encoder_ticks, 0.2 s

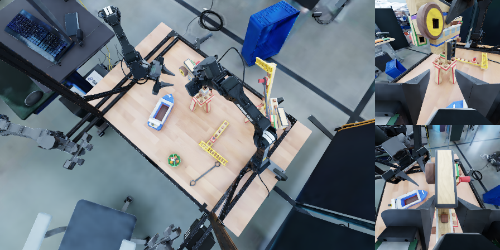R joints -8 111 118 -52 0 1, 86 57 304, 12 70 -71, 98 -18 -1, 31. L joints -22 52 32 -12 -53 -21, 28 169 226, 54 -78 -33, -84 -54 -9, 49. Camera -271 -193 1109, 18 16 -97, 65 -76 0
1962,3312,3395,1461,2048,2064,31,1793,2640,2414,1916,1446,1807,49

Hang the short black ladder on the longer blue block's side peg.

1938,3307,3363,1491,2038,2048,0,1793,2640,2414,1916,1446,1807,49
